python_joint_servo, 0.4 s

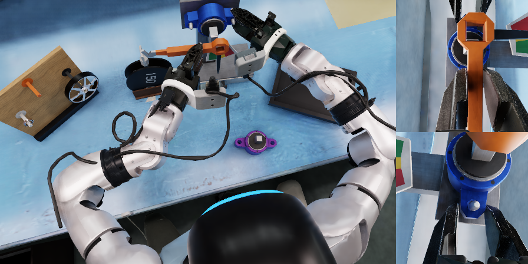R joints -53 -63 38 9 -21 -13 6, 433 -119 247, 82 57 -6, 1 10 100, 24. L joints -68 41 -59 -27 21 47 -13, 372 -30 250, 80 -59 -9, -12 -1 -99, 14. Camera 80 40 720, 27 -6 -96, -23 -97 0
right.servo_j([-0.929, -1.106, 0.656, 0.153, -0.366, -0.227, 0.104])
right.gripper.move(0.024)
left.servo_j([-1.195, 0.711, -1.030, -0.466, 0.370, 0.817, -0.235])
left.gripper.move(0.014)

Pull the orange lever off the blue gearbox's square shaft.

right.gripper.move(0.018)
left.servo_j([-1.194, 0.715, -1.043, -0.509, 0.396, 0.880, -0.242])
left.gripper.move(0.000)
